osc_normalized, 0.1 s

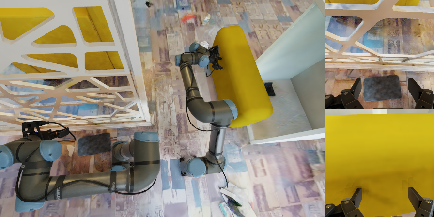R 749 -569 279, -12 -86 -49, -99 14 0, 87. L 267 517 427, 50 -1 -87, 3 -100 3, 87. Camera 71 -1 1217, 33 -6 -94, -9 -100 4

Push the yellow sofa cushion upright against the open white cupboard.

[-0.011, 0.015, 0.010, 0.000, 0.000, 0.000, -1.00, 0.000, 0.000, 0.000, 0.000, 0.000, 0.000, -1.00]
